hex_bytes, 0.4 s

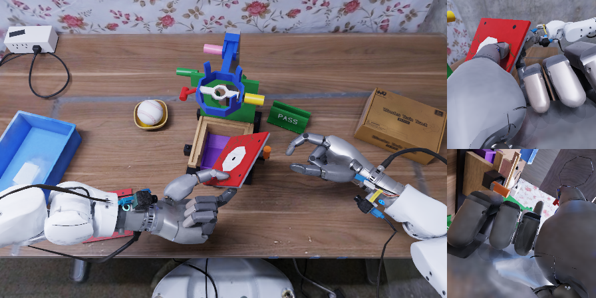R 139 656 313, -99 7 -15, 12 -29 -95, 25, tips -46 -143 234, -44 -177 234, -19 -143 134, -1 -140 129, 18 -149 122. L 8 612 252, 81 -37 46, 58 63 -51, 6, tips -52 157 220, -52 171 222, -29 149 127, -8 150 123, 8 157 114. Camera 863, -1 89 46, 100 1 0

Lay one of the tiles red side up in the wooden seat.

98966D75EB099B7764B5380080080080080080080080080080080080080080080056386E7966515C2A7CFFF800800800800800800800800800800800800800800800
